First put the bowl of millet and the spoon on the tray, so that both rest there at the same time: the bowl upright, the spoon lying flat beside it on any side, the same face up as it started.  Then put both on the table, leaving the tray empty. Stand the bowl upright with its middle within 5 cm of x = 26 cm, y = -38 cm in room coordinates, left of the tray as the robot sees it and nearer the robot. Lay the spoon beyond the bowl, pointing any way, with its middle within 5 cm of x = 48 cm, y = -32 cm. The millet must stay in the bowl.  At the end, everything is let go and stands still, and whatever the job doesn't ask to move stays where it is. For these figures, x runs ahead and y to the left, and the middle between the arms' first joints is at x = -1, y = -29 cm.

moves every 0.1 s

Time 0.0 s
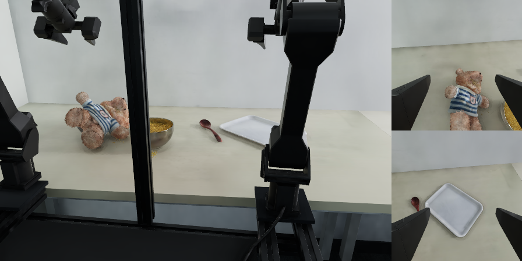C521 R559527477513565575598500482086 L410526503510564576599502485086

R489507500497500502500
R479513500494500503500
R462524500488501506488
R452529500485501507488
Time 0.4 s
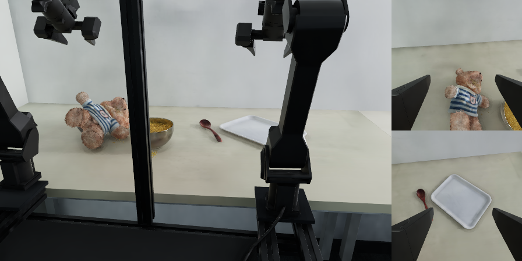C521 R548534477510574567598503482073 L410526503510564576599502485086

R443533499484501508488
R442534499483501509495
R441535499483501509487
R442535499483501509500
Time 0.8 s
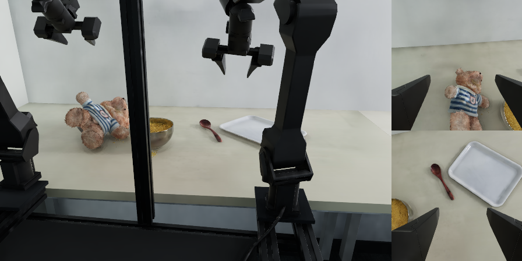C521 R525548477502588547597509479056 L410526503510564576599502485086

R441535500483501509486
R441534500482501509500
R440535499482501509485
R440534499483501509500
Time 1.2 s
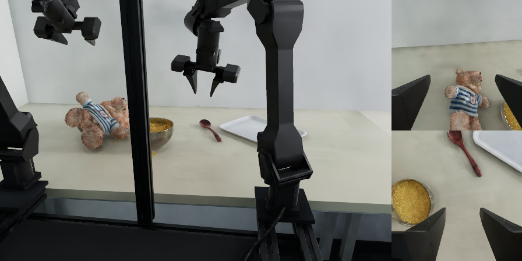C521 R501562476492597525595515474038 L410526503510564576599502485086

R444533500484501509487
R446530500485501508500
R460522500488501506492
R471515500491501505500
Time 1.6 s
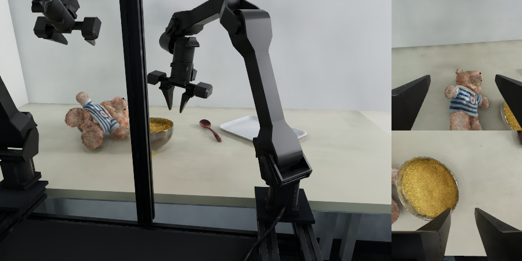C521 R483573476483598506593518469028 L410526503510564576599502485086

R487506501496501503500
R495502500
hold
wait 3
R499507504
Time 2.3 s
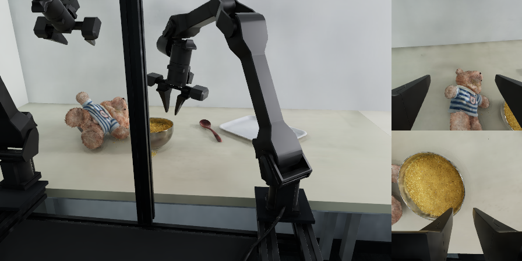C521 R480575476481598504593519468025 L410526503510564576599502485086

R497515507
R498526508
R498532507500499500500
R499528504
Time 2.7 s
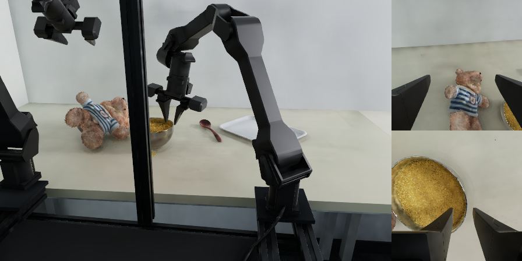C521 R480584479481598504593519468025 L410526503511564576599502485086

R499523501
R500516500
R500512500
R500507500500500499475
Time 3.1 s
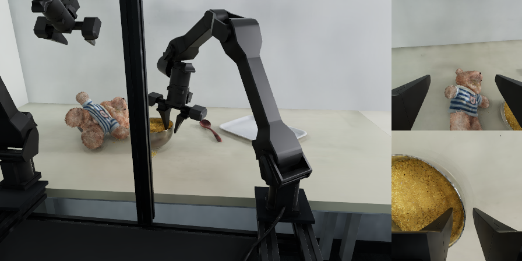C521 R480590479481598504593519468019 L410526503511564576599502485086

R500502500500500499475
R500500500500500500488
hold
hold
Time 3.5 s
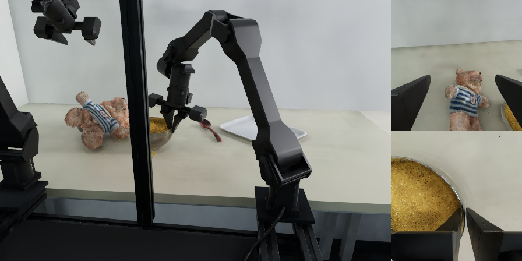C521 R480591479482598504593518469004 L410526503511564576599502485086

hold
R499489500
R500479500
R500473500
R499470502
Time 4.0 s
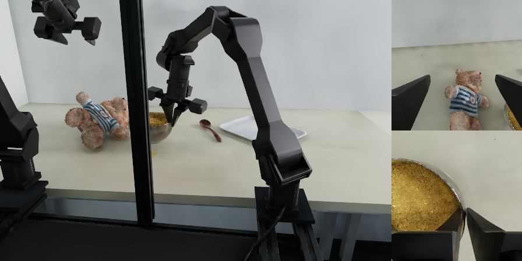C521 R480584479483598504593517468004 L410526503511564576599502485086

R499482501
R499492500
R499498500
hold
R500498501
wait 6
R509500502
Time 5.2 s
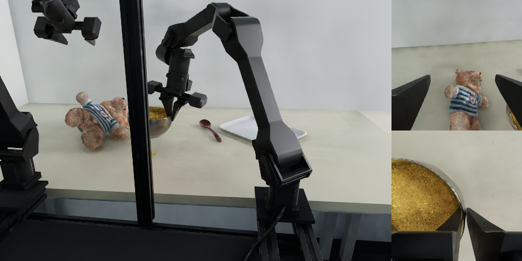C521 R480581479482598504593518469004 L410526503511564576599502485086

R518500503500502500496
R533500505500503500496
R542501505500504500496
R550501507500504500496
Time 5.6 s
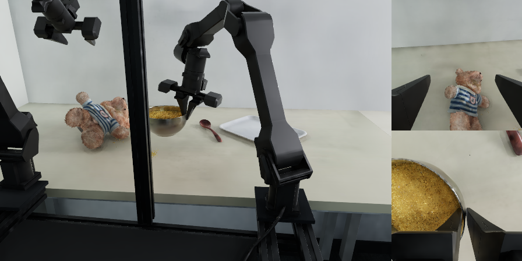C521 R491580480482598505592519465004 L410526503511564576599502485086

R555500508500504500496
R556500507500504500496
R556501507500505500496
R556501507499504500496
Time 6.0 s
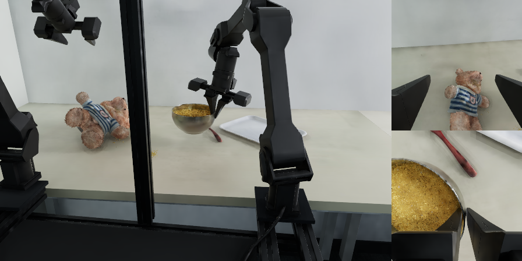C521 R516580484482598506589519459004 L410526503510564576599502485086

R556501508499504500496
R556501507500504500496
R556502507500505500496
R556501507500505500496
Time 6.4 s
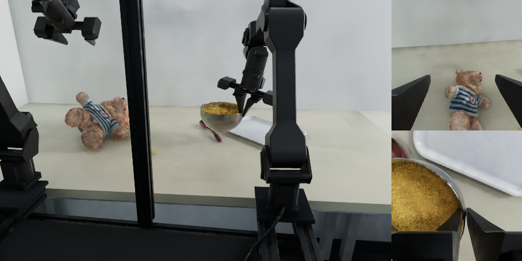C521 R538580486482598507586520453004 L410526503510564576599502485086

R556501508499505500496
R556500507499504500496
R556500507500504500496
R556501507500504500496
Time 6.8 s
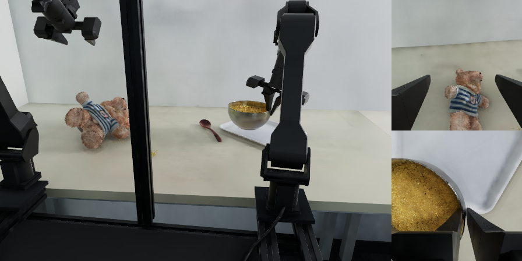C521 R560580490482598508583520448004 L410526503510564576599502485086

R556502507499505501496
R553502507499505500496
R550502507500504500496
R538509505
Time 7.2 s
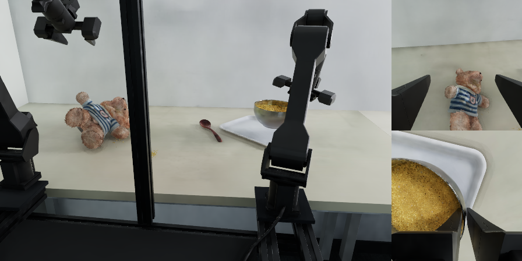C521 R581581492482598510579520443004 L410526503510564576599502485086

R527517503500502501496
R512521501
R504519501
R500515500
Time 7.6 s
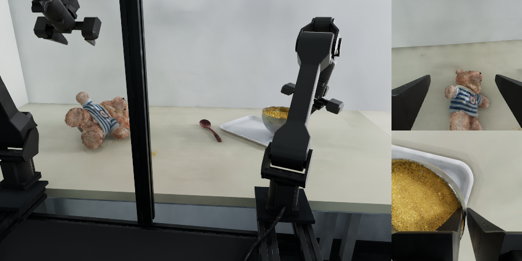C521 R586588493481598510578521442004 L410526503510564576599502485086

R499512499
R500507499
R500503499
hold
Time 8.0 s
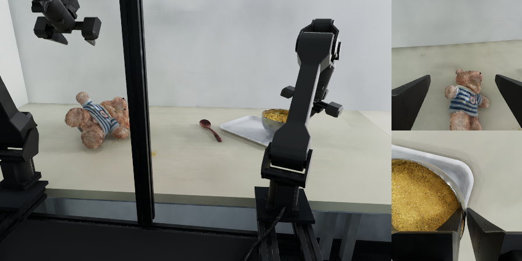C521 R586590493481598510578521442004 L410526503510564576599502485086

hold
R499502499
R499502499
R499502499
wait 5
R502499498499500500523
R504498497499500500523
R505489497500500500520
R505479497
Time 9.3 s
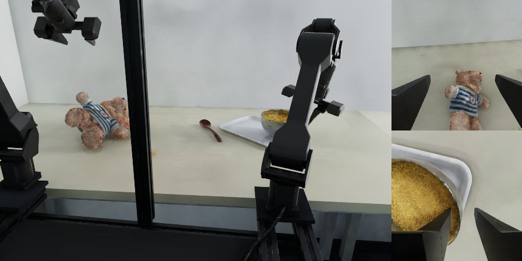C521 R586587492480598510578522442028 L410526503510564576599502485086

R503467498501496498500
R501459500501492497500
R477470506502485495500
R455484510503480494500
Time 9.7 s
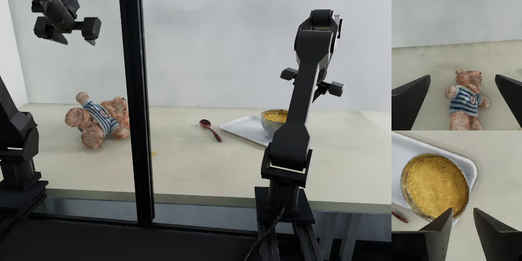C521 R581575493483598509587520455027 L410526503510564576599502485086

R441500514504479494500
R440506514504481494500
R441508513503482494500
R441508514503481494500
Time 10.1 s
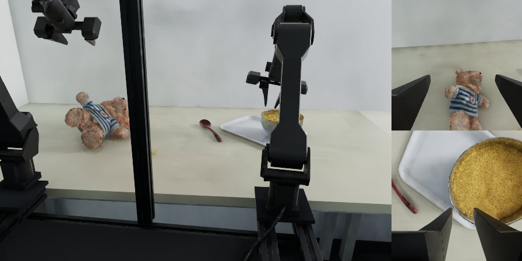C521 R557577499487599509597514482027 L410526503510564576599502485086

R441508513503481494500
R440508514504481494500
R440508514504481494500
R440509514503481494500
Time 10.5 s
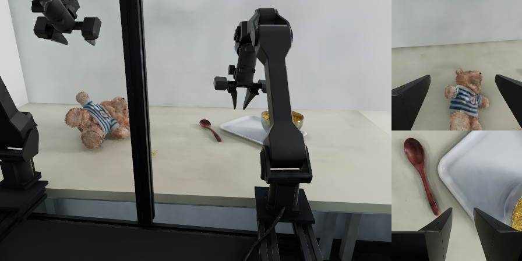C521 R532580505491599511599508510027 L410526503510564576599502485086

R445508514503482494500
R448507514503484494500
R462505510503488496500
R474503507502492497500
